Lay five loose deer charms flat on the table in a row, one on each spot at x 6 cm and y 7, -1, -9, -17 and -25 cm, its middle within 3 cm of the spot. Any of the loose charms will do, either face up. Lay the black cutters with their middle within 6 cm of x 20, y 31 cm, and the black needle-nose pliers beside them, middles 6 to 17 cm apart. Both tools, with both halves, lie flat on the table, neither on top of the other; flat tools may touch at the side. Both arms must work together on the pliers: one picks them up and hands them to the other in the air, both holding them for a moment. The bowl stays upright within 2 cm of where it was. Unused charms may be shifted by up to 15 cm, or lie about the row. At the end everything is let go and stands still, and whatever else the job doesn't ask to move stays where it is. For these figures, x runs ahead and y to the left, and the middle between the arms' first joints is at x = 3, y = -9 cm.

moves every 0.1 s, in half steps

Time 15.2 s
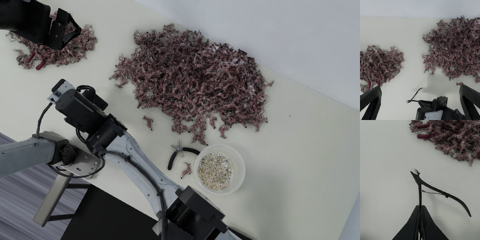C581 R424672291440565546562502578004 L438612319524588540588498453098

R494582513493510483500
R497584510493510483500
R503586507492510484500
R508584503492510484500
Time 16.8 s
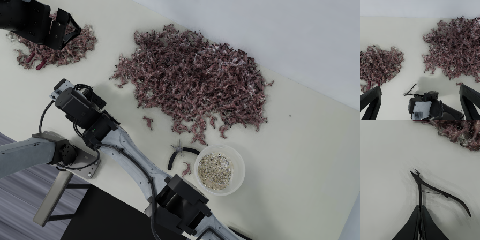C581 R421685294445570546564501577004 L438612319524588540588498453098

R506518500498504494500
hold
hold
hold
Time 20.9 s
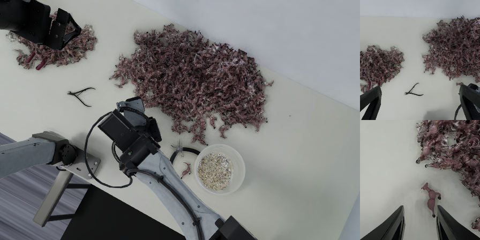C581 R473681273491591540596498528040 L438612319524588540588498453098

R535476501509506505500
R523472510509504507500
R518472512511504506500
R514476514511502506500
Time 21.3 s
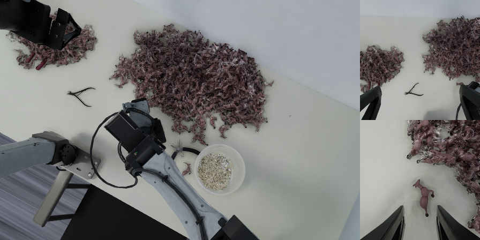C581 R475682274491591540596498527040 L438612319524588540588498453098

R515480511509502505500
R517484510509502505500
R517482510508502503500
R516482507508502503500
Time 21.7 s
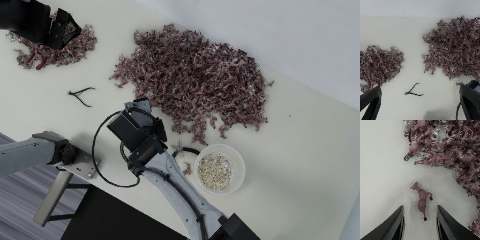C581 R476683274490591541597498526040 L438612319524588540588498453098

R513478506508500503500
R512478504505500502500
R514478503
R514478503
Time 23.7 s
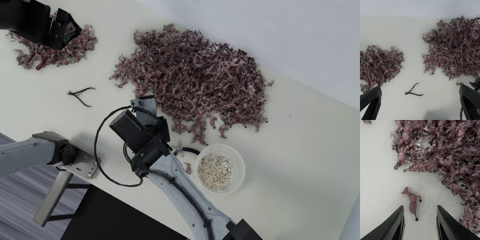C581 R479680276493588547599499516040 L438612319524588540588498453098

R491528495495504498500
R490524496
R492516497
R496504500
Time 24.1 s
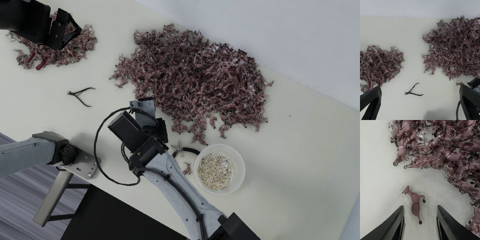C581 R477684276494589545599499515040 L438612319524588540588498453098

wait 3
R504502499
R503502497
R503502497
R503502497
R503502497
R503502497
R503502497
R503502497
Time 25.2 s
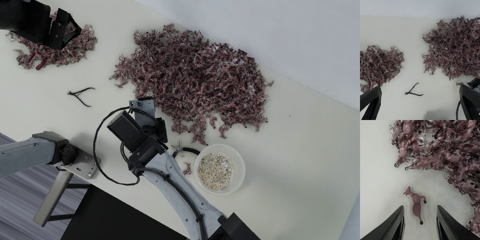C581 R477683276494589545599499515040 L438612319524588540588498453098

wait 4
R501504502
R499506503
R498512505
R498518507
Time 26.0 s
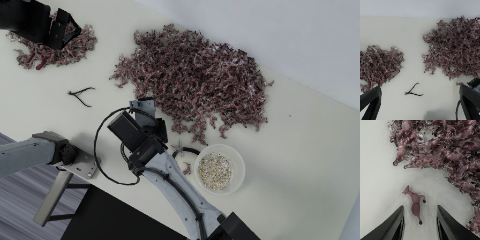C581 R478684276495590544599498515040 L438612319524588540588498453098

R498514507
R497510510
R496510510
R496508510
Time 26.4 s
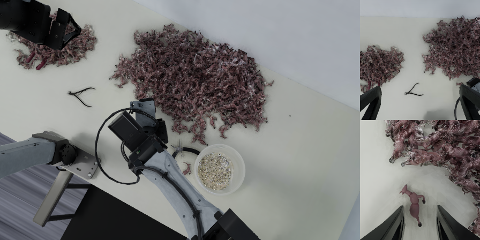C581 R478686275496590543599497515040 L438612319524588540588498453098

R496506510
R496502512504500505500
R496502512504500505500
R494502511504500505500
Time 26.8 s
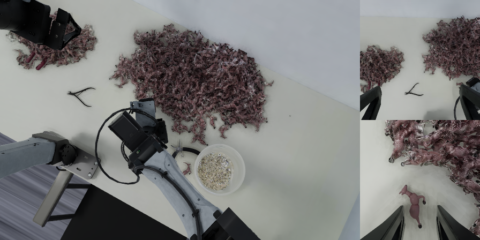C581 R478686276496590544599498515040 L438612319524588540588498453098

R495502509
R496504506
R499504503
R502506499
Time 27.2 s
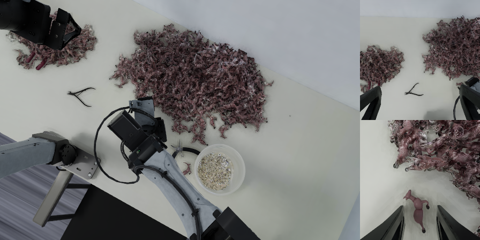C581 R476686277494589545599499515040 L438612319524588540588498453098

R503506497
R505504496
R505504496
R503502497
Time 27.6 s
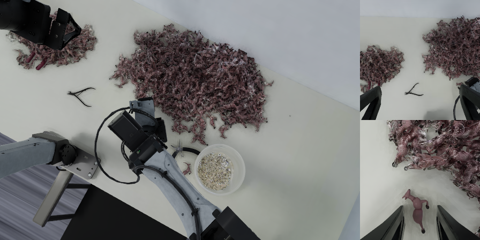C581 R477687277494589545599499515040 L438612319524588540588498453098

hold
hold
R502500499500500500495
R502500499500500500495
R500500500500500500490
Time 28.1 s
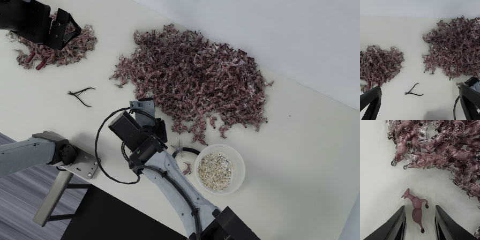C581 R477687276494589545599499515034 L438612319524588540588498453098

R500498500500500500490
R500498500500500500490
R500498500500500500490
R500498500500500500490
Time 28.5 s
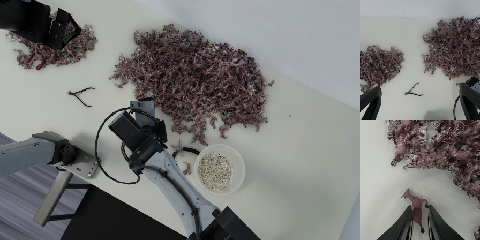C581 R477687276494589545599499515020 L438612319524588540588498453098

R500498500500500500490
R500498500500500500491
R500498500500500500495
R500498500500500500495
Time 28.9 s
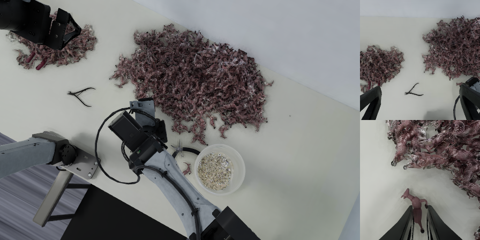C581 R477687276494589545599499515018 L438612319524588540588498453098

R500486500500500500495
R500474500500500500505
R500456500
R500440500
R497426503
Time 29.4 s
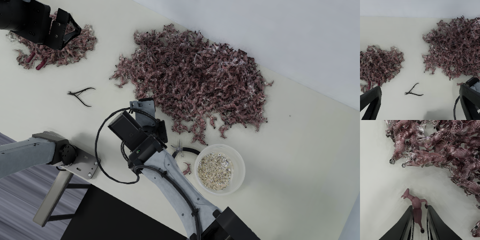C581 R477686276496590543599498515018 L438612319524588540588498453098

R495418504
R497426503
R499436503504500505500
R499444503504500505500
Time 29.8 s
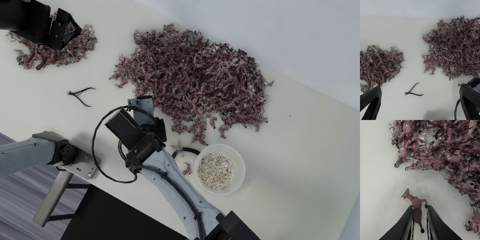C581 R477683276496590543599497515018 L438612319524588540588498453098

R497448503504500505500
R495448504506500504500
R493446505507498506500
R493452505507500506500
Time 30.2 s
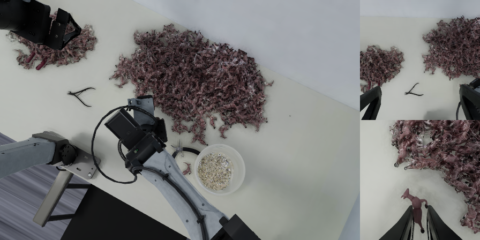C581 R477680276496590544599498515018 L438612319524588540588498453098

R493466505504500505500
R496488501
R501506497
R502510495
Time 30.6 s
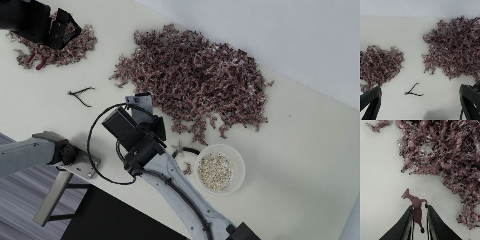C581 R477675277494589545599499515018 L438612319524588540588498453098

R501510497
R501510497
R499508498
R499508498
R499508498
R499508498
R499508498
R499508498
R499508498
R499508498
R500508500
R499508498
R499508498
R499508498
R490506480499492498500
R480504461499486498500
R469502439499478498500
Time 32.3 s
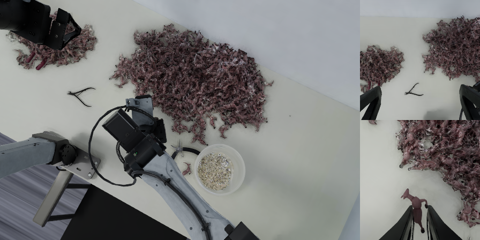C581 R477678274495590543599497517018 L438612319524588540588498453098

R453494424500470500500
R449476430504468505500
R444462434508468510500
R444456436510468513500
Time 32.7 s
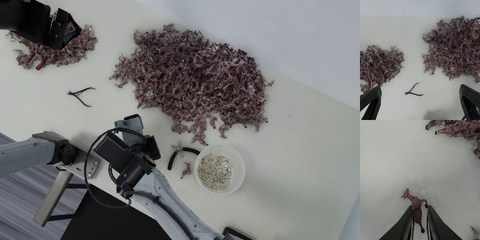C581 R471682261492592538595495531018 L438612319524588540588498453098

R444458440508470516500
R443470437508468514500
R441478437508468514500
R443482439507468512500
